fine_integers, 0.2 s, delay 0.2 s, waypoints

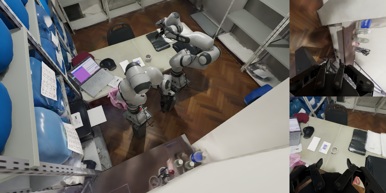R 344 -373 389, 47 1 -88, 2 -100 -1, 89. L -225 137 139, -47 57 -68, -61 35 71, 40. Camera -511 654 1440, 35 -34 -87, -69 -72 0
34430,-37347,38855,-30392,-256,-7560,8920,-22517,13683,13929,12299,-24355,-11705,4023

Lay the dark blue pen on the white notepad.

34432,-37350,38854,-30392,-256,-7561,8920,-34457,22063,14615,8329,-26088,-10065,4059
